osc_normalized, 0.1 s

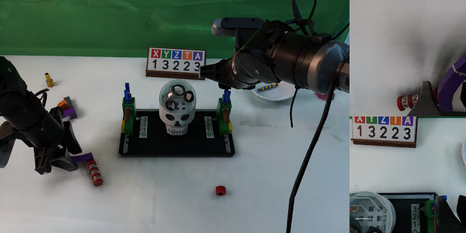R 478 -90 143, 64 2 -77, 3 -100 0, 17. L 351 231 31, 1 -33 -94, 99 11 -3, 33. Camera 17 30 537, 67 -1 -75, 1 -100 3

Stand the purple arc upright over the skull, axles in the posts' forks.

[0.000, 0.000, 0.000, 0.000, 0.000, 0.000, 0.64, -0.003, 0.001, 0.000, 0.000, 0.000, 0.000, 0.31]
